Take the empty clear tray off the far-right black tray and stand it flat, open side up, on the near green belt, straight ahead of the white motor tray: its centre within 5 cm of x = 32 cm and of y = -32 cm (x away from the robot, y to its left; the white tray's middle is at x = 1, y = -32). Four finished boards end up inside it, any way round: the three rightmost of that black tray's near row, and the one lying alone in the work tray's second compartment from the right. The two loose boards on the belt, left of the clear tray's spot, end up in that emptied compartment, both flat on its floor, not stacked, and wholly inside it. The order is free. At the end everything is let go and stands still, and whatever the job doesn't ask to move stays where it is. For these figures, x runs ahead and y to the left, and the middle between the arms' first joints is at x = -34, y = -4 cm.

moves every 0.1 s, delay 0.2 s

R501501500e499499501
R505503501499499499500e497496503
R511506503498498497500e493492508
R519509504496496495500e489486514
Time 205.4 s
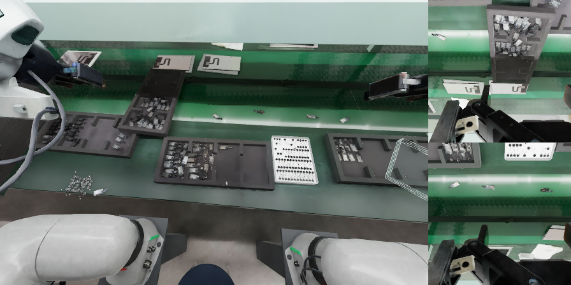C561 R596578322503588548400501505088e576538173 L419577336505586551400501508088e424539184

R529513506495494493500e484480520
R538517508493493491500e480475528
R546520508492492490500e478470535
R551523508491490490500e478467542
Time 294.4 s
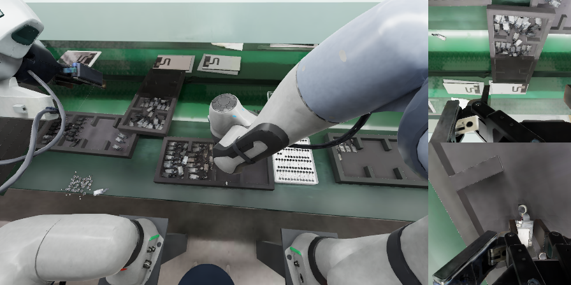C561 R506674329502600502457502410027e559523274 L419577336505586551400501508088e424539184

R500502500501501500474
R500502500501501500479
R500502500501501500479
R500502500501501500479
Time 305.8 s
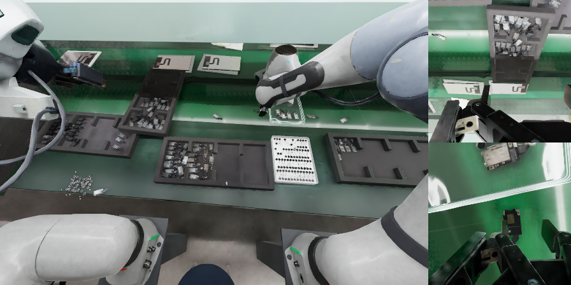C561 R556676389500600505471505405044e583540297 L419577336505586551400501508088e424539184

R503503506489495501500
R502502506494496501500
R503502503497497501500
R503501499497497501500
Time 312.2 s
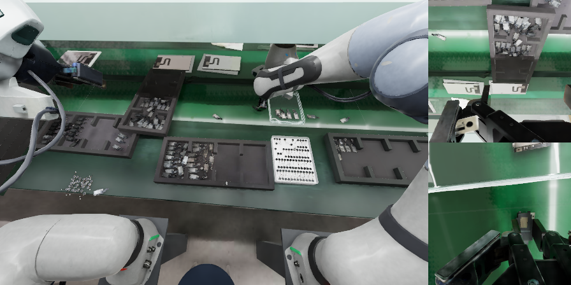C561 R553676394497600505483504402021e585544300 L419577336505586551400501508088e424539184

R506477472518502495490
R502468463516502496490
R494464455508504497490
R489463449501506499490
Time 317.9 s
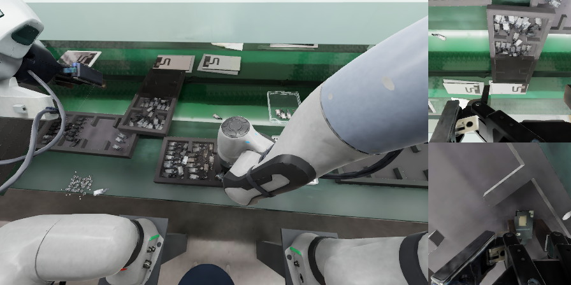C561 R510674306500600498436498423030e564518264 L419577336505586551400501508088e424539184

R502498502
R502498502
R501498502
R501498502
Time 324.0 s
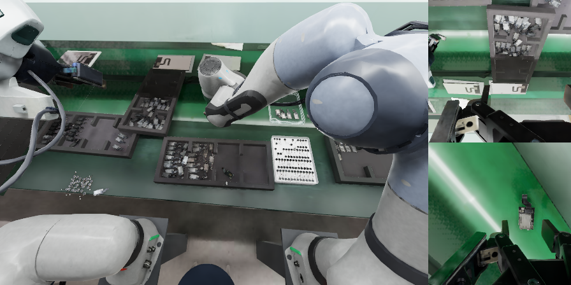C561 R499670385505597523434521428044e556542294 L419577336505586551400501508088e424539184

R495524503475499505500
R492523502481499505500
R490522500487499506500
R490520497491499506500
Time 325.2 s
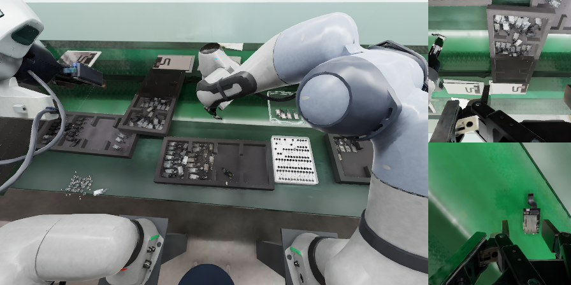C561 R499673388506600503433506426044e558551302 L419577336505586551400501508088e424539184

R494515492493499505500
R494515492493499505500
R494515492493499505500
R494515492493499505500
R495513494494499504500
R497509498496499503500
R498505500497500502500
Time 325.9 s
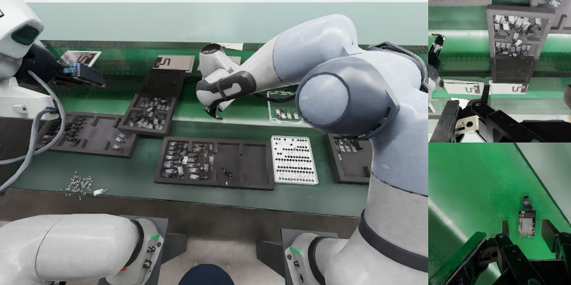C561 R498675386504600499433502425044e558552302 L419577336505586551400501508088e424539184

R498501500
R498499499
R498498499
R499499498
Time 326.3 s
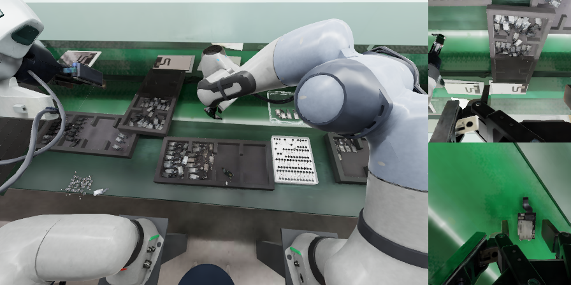C561 R498677386503600497433499426044e559554304 L419577336505586551400501508088e424539184

R499499498
R500500498
R500500498
R500502498499497501500
R500505498499495501500
R500507498499496501500
R500508499
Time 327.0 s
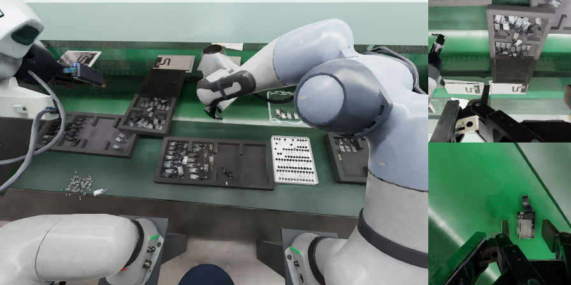C561 R498677386502600497434499425044e559555304 L419577336505586551400501508088e424539184

R499507499
R499506500
R499505501
R498505502
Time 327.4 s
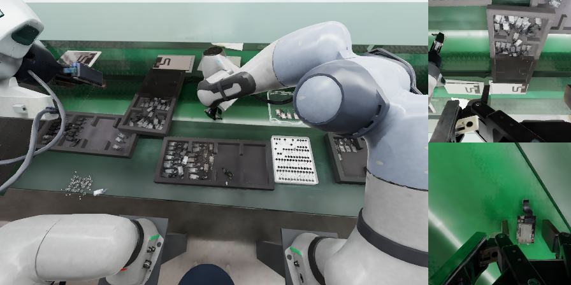C561 R498679385503600496436498423044e559556304 L419577336505586551400501508088e424539184

R498505502
R498506502
R498507502
R498508502
R499510501
R499511501
R499509501
R499507501
R499507501501499501460
R499507501501499501460
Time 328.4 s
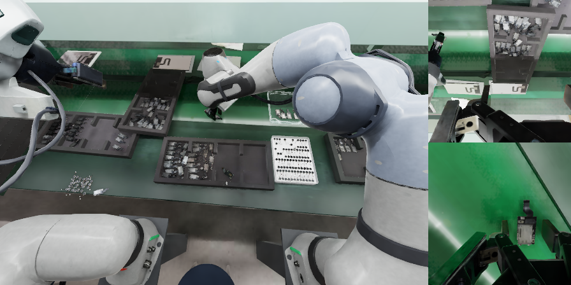C561 R498680386502600495436498423044e559556305 L419577336505586551400501508088e424539184

R499507501501499501460
R501508501501499500473
R501508501501499500479
R501508501501499500479
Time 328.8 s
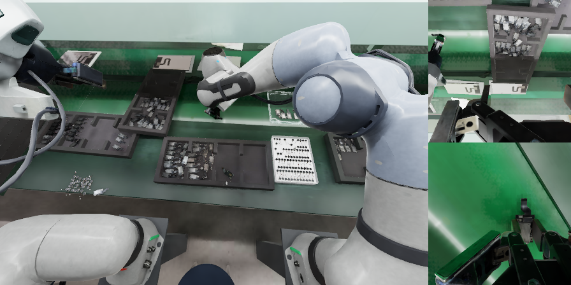C561 R497679386502600495436498423021e559556305 L419577336505586551400501508088e424539184

R501508501501499500479
R501508501
R501508501
R501508501
R501508501
R501508501
R501508501
R501508501
R501508501
R501508501
R501508501
R501508501
R501508501
R501492500503500500490
R501476499504500500490
R501475496510500500490
R503475492514500499490
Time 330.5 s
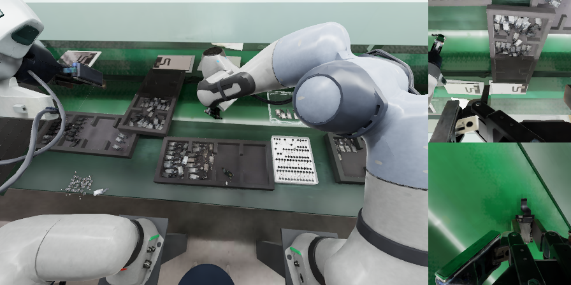C561 R497679386501600496436498423021e559555304 L419577336505586551400501508088e424539184

R506479486518500498490
R511484483520501496490
R512478469516501495490
R512470457511501496490
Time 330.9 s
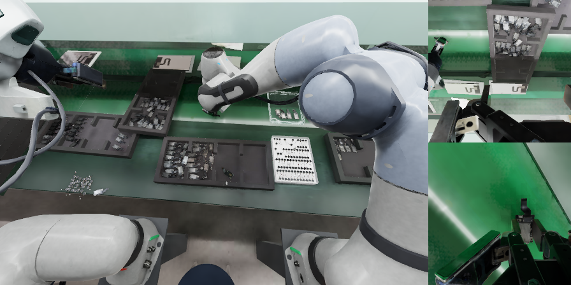C561 R494675387498600508437505423021e559550301 L419577336505586551400501508088e424539184

R515464449504501497490
R520462447500501497490
R523465448498501497490
R523471445496502499490
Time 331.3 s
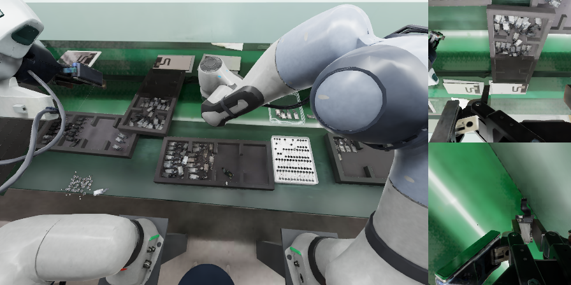C561 R494671378499599516438512423021e558541294 L419577336505586551400501508088e424539184

R523476443494502499490
R524479442493502499490
R524483442494501499490
R524486442495500498490
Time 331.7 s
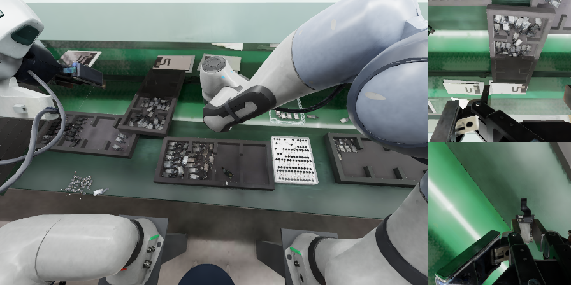C561 R497665365499599512437509423021e561532286 L419577336505586551400501508088e424539184

R524489443496500498490
R524491443497500499490
R523491443497500499490
R523491446498500499490
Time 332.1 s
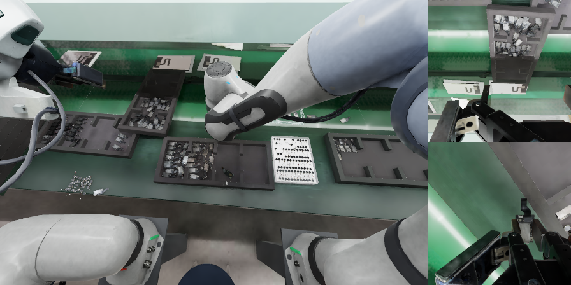C561 R501663350500600505437503423021e564526279 L419577336505586551400501508088e424539184

R523496449498501499490
R522499455499501500490
R519499466
R517505478
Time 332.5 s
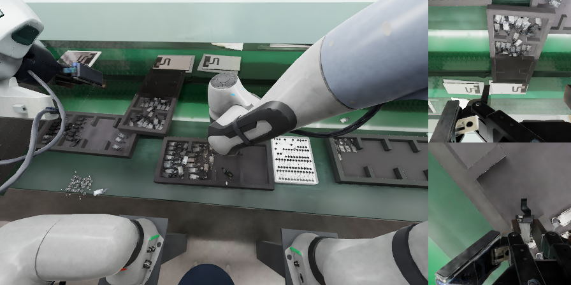C561 R504664335500600499437500422021e565521272 L419577336505586551400501508088e424539184

R514508487
R512511492
R511512495
R510512497
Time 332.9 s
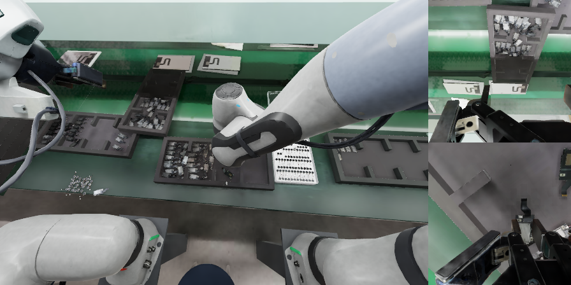C561 R506666329499600498437498422021e565520270 L419577336505586551400501508088e424539184

R508513498
R507512498
R506511498
R505511498
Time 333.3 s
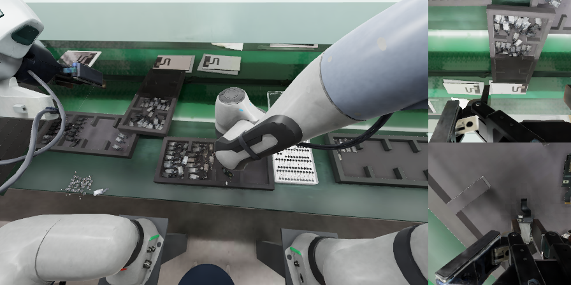C561 R508670328499600498437497422021e565521272 L419577336505586551400501508088e424539184

R505509499502501498490
R505506499502501498514
R504503500502501498509
R504500502503501499509
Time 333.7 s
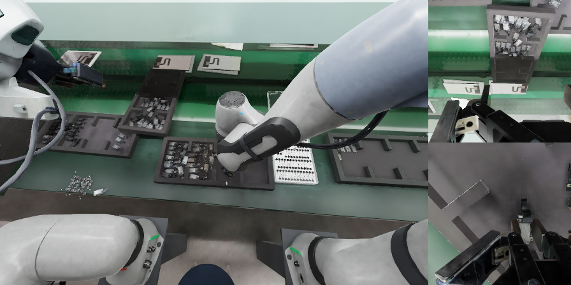C561 R508673327499600497437497422021e565522274 L419577336505586551400501508088e424539184

R503499502503501499500
R504499502503501498500
R504500502503501498500
R504500502503501498500
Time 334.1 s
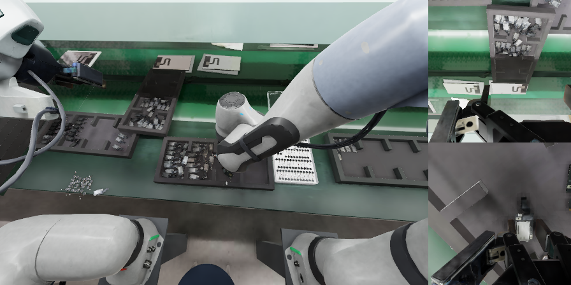C561 R508673327499600497438497422030e564523275 L419577336505586551400501508088e424539184

R504500502503502498500
R504499502503502498500
R504499502503502498500
R504499502503501499500
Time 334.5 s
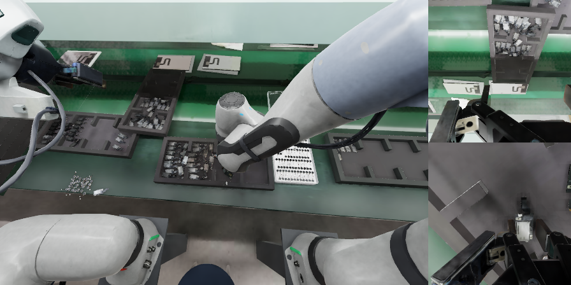C561 R508674327499600497438497422030e564523275 L419577336505586551400501508088e424539184

R504499502503501499500
R505499502503501498500
R505500502503501498500
R505500501502501498500
R505500501502501498500
R505499501502501498500
R505499501502501498500
R505499501502501498500
R505499501502501498500
R505499501502501498500
R504499501502501498500
R503499500
R502499500
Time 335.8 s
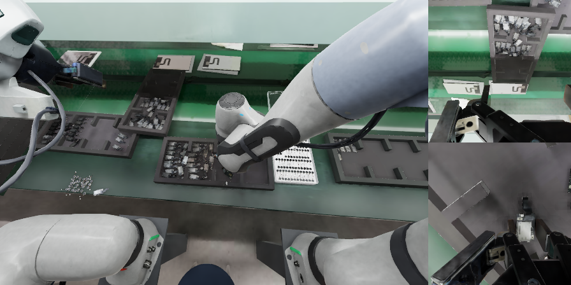C561 R508674327499600498437498422030e564523275 L419577336505586551400501508088e424539184

R502498500
R502498500
R502498500
R502498500
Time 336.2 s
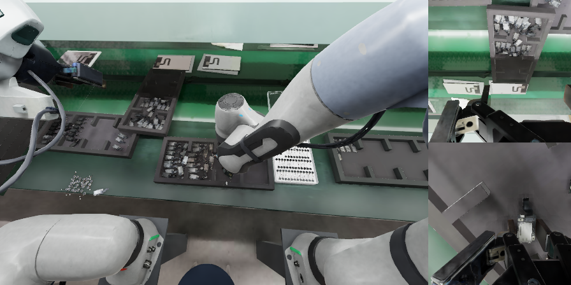C561 R509674327500600498437499422030e564523274 L419577336505586551400501508088e424539184

R502498500
R502498500
R501498500
R501498500
R501498500
R501498500
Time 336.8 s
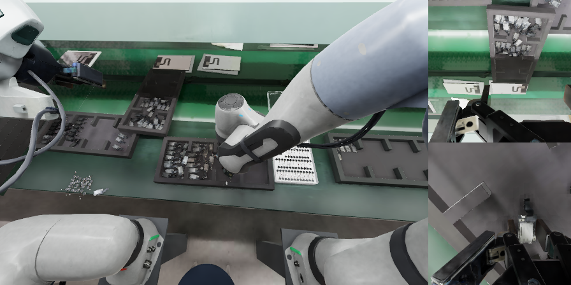C561 R509674327500600499437499423030e564523274 L419577336505586551400501508088e424539184

R501498500
R501498500
R501498500
R501473500501500500540
R501449499501500500540
R501429497500500500540
R503417495499499500540
R506437493499499500531
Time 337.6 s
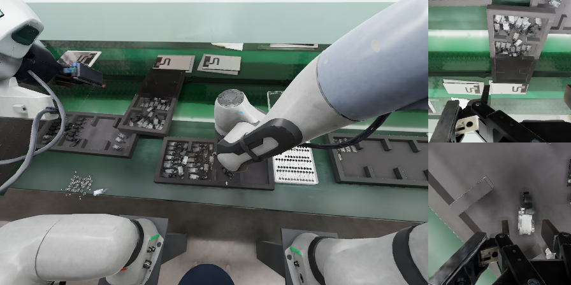C561 R508668329500600500436500423050e564520269 L419577336505586551400501508088e424539184

R506463492499498500518
R505488491498498501505
R502503491496499502500
R500508493495499502500
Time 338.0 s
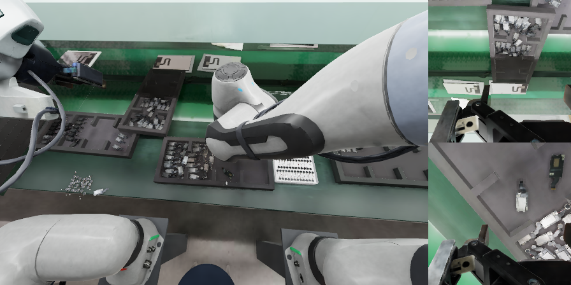C561 R509648329502600504436504423088e566513252 L419577336505586551400501508088e424539184

R497506495495499503500
R496504497496499503500
R495504497496498503500
R495504496496498503500
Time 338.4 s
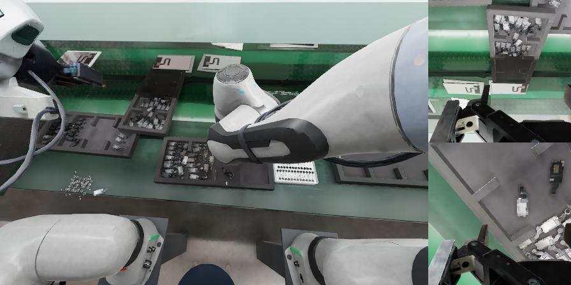C561 R510648328503600503436504424088e566513251 L419577336505586551400501508088e424539184

R495504496496498503500
R495504496496498503500
R495504497496498503500
R494504497496498503500
R495504497496499503500
R495504497496499503500
R495504497496499503500
R495504497497499502500
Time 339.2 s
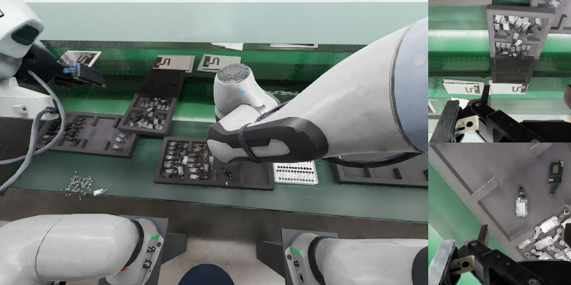C561 R510648328502600503436503423088e566513251 L419577336505586551400501508088e424539184

R495504498497499502500
R495504498497499502500
R496504498497499502500
R496504498497499502500
R496504498497499502500
R496504498497499502500
R496504498497499502500
R496504498497499502500
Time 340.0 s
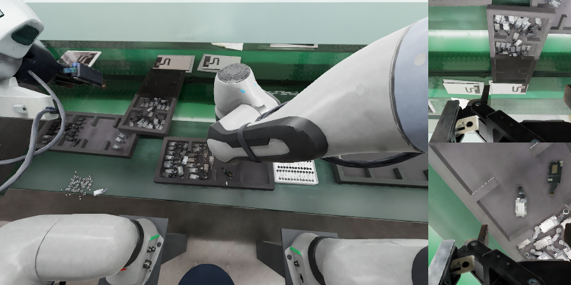C561 R510648328502600502436503423088e566513251 L419577336505586551400501508088e424539184

R496503499497499502500
R497502500
R497500501
R497499501
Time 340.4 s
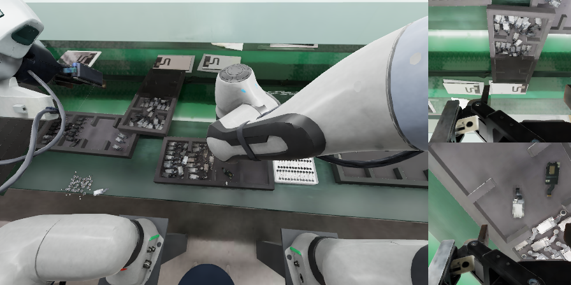C561 R510649327501600500436501423088e566513251 L419577336505586551400501508088e424539184

R496499501
R496499501
R497499501
R497499502
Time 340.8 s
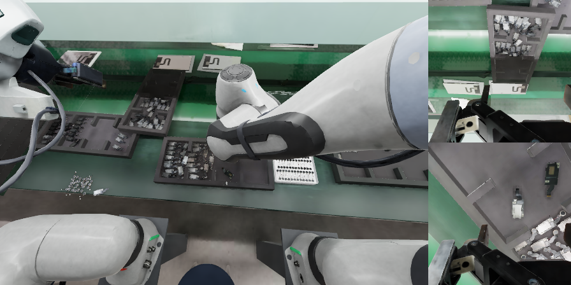C561 R510650327500600500436500423088e566513252 L419577336505586551400501508088e424539184

R497499502
R497499502
R497499501
R497499501
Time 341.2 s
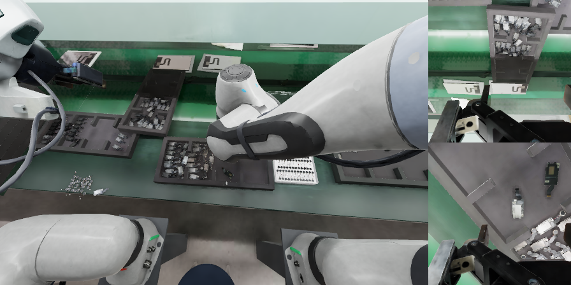C561 R510650327500600500436500423088e566513252 L419577336505586551400501508088e424539184

R497499502
R497499502
R497499502
R497499502
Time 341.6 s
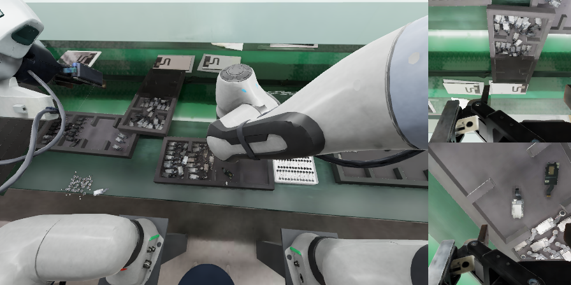C561 R510650327500600500436500423088e566513252 L419577336505586551400501508088e424539184

done
